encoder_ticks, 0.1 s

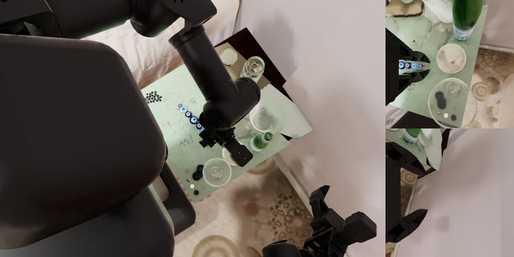R joints 9 -9 -17 -115 10 45 40, 469 -337 159, 78 22 -59, 27 -96 0, 94. L joints -65 10 -107 -87 82 68 22, 272 -2 15, 0 0 -100, -98 -19 0, 18. Camera 137 -102 986, 10 17 -98, 85 -52 0
2154,1950,1856,737,2164,2556,2508,94,1309,2156,829,1060,2986,2824,2293,18

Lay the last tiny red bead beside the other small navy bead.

2154,1950,1856,737,2164,2556,2508,94,1305,2161,836,1049,3000,2834,2305,19
